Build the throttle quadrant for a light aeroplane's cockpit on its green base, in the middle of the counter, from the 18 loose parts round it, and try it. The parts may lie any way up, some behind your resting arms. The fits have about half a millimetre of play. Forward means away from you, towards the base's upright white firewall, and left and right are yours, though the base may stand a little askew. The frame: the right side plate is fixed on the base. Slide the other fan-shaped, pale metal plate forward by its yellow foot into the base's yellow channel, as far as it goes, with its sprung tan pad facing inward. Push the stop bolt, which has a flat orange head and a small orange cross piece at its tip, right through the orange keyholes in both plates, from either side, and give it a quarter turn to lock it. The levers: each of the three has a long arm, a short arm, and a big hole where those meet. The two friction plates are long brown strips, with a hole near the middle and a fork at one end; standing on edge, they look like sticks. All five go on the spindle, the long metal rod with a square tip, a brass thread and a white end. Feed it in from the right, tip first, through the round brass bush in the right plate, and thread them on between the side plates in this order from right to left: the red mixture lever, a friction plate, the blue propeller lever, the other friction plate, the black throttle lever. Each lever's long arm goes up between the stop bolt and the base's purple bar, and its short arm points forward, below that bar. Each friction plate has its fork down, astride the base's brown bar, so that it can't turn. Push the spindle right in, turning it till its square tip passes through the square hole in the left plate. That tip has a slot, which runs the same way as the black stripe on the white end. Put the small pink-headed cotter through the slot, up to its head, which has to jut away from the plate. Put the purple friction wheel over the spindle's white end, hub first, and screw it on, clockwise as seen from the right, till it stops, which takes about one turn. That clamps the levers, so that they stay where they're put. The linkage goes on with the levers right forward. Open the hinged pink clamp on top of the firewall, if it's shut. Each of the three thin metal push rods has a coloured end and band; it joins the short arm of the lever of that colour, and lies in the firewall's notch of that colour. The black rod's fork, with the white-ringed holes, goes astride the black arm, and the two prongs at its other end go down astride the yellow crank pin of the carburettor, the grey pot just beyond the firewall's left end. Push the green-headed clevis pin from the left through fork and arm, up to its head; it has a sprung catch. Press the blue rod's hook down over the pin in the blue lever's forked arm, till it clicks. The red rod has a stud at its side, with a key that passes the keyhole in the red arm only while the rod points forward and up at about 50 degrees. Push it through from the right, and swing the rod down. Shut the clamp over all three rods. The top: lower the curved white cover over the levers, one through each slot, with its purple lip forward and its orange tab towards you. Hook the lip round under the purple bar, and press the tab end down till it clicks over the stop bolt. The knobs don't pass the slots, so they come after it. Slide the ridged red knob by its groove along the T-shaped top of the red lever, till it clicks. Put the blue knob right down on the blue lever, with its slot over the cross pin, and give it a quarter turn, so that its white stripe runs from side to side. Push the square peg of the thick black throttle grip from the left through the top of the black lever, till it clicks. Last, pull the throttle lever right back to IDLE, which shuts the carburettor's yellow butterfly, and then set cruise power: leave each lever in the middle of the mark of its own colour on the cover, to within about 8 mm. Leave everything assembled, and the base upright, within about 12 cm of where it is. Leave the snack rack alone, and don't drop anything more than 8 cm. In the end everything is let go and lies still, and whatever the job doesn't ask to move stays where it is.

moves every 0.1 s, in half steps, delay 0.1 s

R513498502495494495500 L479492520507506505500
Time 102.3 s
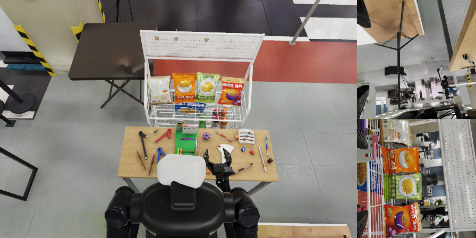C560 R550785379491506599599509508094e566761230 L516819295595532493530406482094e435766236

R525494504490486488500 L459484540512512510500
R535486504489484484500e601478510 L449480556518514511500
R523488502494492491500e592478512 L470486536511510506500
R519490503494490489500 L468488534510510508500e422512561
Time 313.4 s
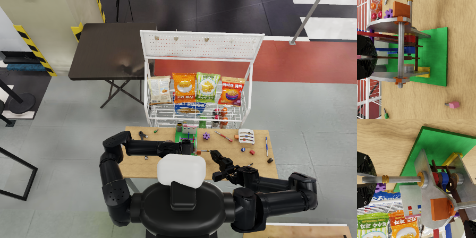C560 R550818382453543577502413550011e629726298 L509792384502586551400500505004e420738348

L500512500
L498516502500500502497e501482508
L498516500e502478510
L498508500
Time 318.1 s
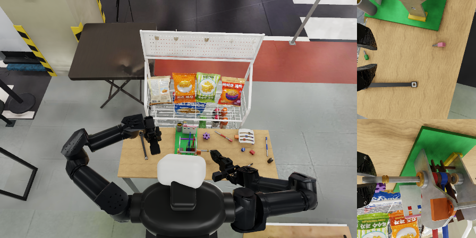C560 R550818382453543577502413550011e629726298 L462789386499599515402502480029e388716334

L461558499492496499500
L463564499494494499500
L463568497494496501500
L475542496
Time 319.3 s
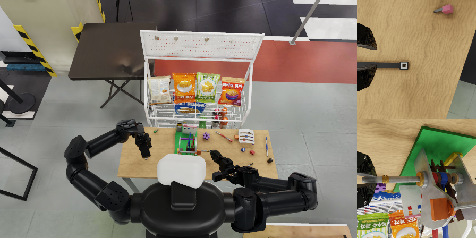C560 R550818382453543577502413550011e629726298 L446818387500600505404501474029e387723330

L489522496
L491518496
L491516498496500501500
L493514497
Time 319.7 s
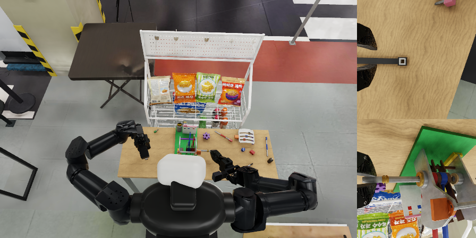C560 R550818382453543577502413550011e629726298 L443822387500600504404501473029e387724330

L493514497
L493516497
L495510497
L499504496
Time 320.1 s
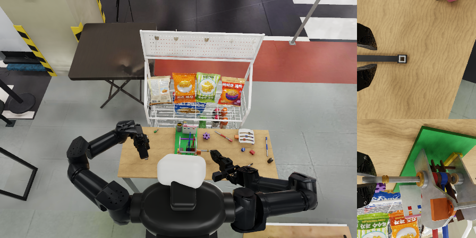C560 R550818382453543577502413550011e629726298 L442824387500600503404501473029e388725330

hold
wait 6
L498516500
L498526502
L498526500
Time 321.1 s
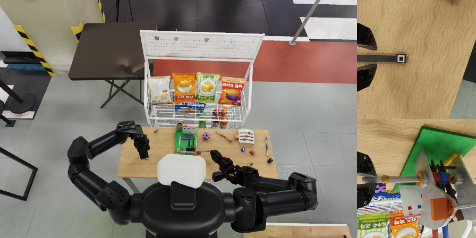C560 R550818382453543577502413550011e629726298 L442826386500600503404501473029e388726331

L498520502
L498518502
L498516502
L498514502
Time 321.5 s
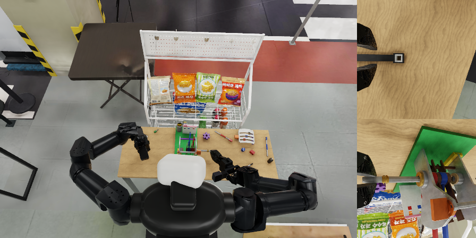C560 R550818382453543577502413550011e629726298 L442831387500600503404501473029e389727331

L498510502
L498510500
L500512502
L498508500
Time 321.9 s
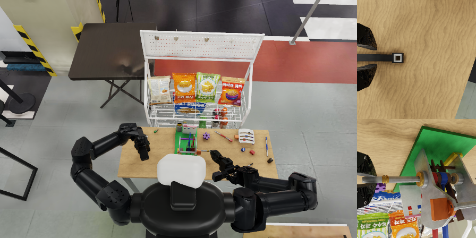C560 R550818382453543577502413550011e629726298 L442833387500600503404501473029e390728332

hold
hold
L498500502500498500471
L498500502500498500471
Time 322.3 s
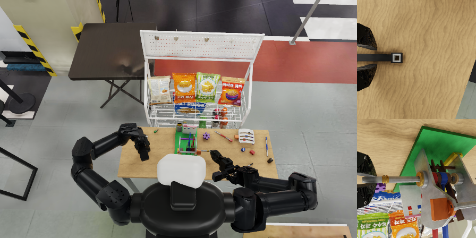C560 R550818382453543577502413550011e629726298 L442834387500600503404500473025e390729332

L500500502500498500480
L500500500500500500488
L500500500500500500488
L500500500500500500488
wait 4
L500468500
L500436500
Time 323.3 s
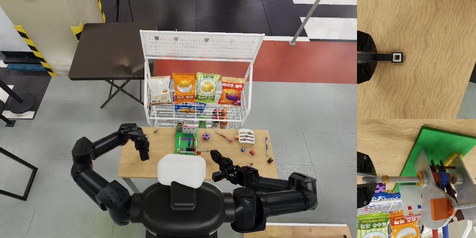C560 R550818382453543577502413550011e629726298 L442832385499600502404500473013e389727331

L506406509500494490490
L510398508497490482490
L508390509495486474490
L512384508496484468490
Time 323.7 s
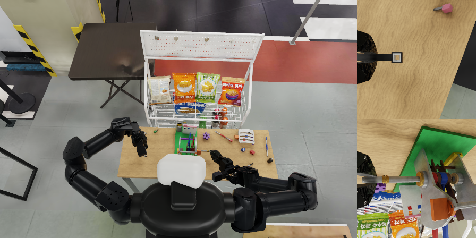C560 R550818382453543577502413550011e629726298 L443815386508600499406508468013e385722328

L512386508494484469490
L517392505492484469490
L521404506492482469490e483496477
L523414504490482469490e488502480
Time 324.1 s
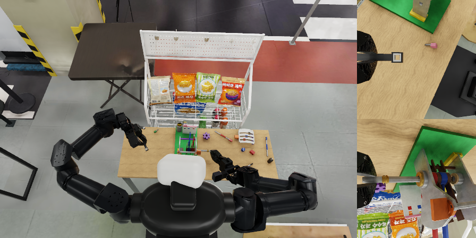C560 R550818382453543577502413550011e629726298 L447793386532595495414527456013e380717322

L532430498486484468490
L535438500484486468490
L536446497482486469490
L538450497482484469490
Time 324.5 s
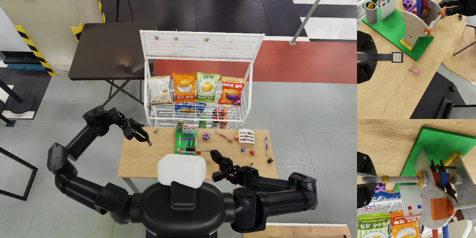C560 R550818382453543577502413550011e629726298 L455777385556582489429541442013e378717320

L540452497482484471490
L540450499482484471490
L542448498480484471490
L542450496479484473490
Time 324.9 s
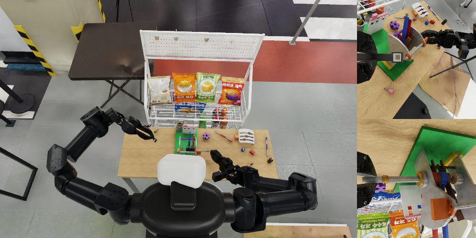C560 R550818382453543577502413550011e629726298 L462768384572568487444545430013e378718319

L544448496477486474490
L544448498477486474490
L545448500475484476490
L544448496475484476490
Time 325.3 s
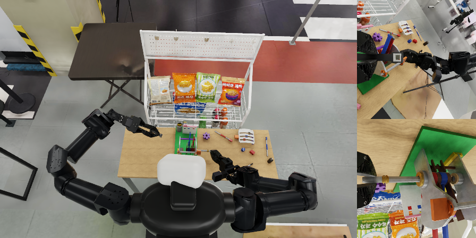C560 R550818382453543577502413550011e629726298 L471758384585551485462541417013e377719318

L546454496475486476490
L550462495473486476490e502518498
L560470495473488476490e504524501
L566478492475488474490
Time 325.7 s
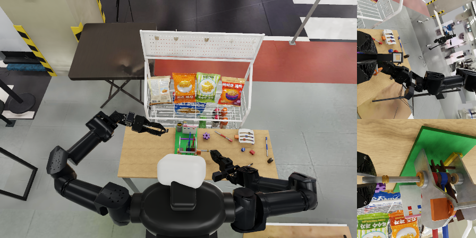C560 R550818382453543577502413550011e629726298 L481750383594532488478529407013e377721317

L570490491475490476490
L569502489474492478490
L545504492483494485490
L545510492483494485490
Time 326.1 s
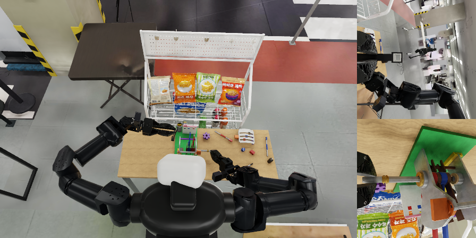C560 R550818382453543577502413550011e629726298 L495748382599515491489515402013e380726319

L560510497478492482490
L545512490483498487490
L526520497488498492490
L528530507486494490490
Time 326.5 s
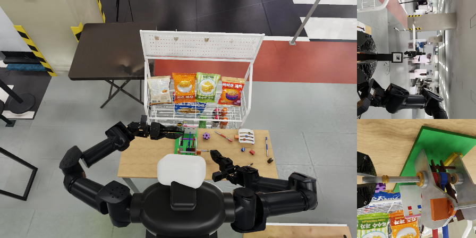C560 R550818382453543577502413550011e629726298 L504750381600504494493504400013e383731321

L523550506485498495490e523544506
L508558509487500498490e523542502
L499552514492498499490
L500546512494498499490
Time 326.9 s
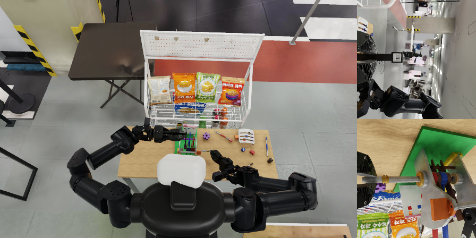C560 R550818382453543577502413550011e629726298 L508760382600500495495495400013e387738322

L501536508
L501522504496500501490
L499516504
L499518506
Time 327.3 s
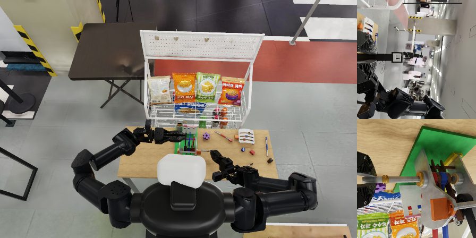C560 R550818382453543577502413550011e629726298 L508767384600500496496492400013e389742323

L501520504498500500490
L500516502
L501514504498500500490
L501514504496500501490
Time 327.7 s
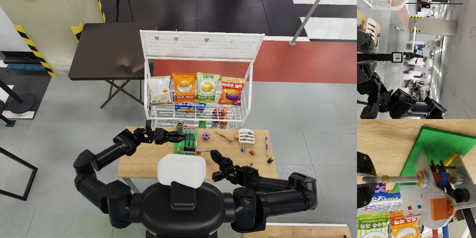C560 R550818382453543577502413550011e629726298 L508770384600500496496491400013e391743324

L500514502
L498510502
L500506502
hold
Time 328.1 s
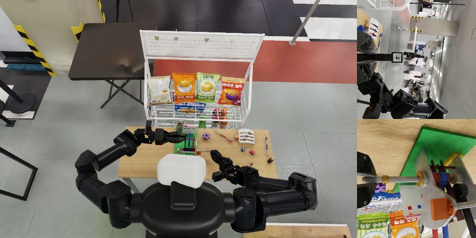C560 R550818382453543577502413550011e629726298 L508773385600500496496490401013e392744324

hold
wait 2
L498502502498502498490
L497504507
L498506511496500501490
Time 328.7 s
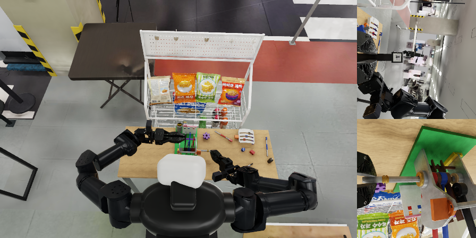C560 R550818382453543577502413550011e629726298 L508773385600500495495489401013e392744324

L498504509
L498504511496500501490
L500504510
L500504510496500499490
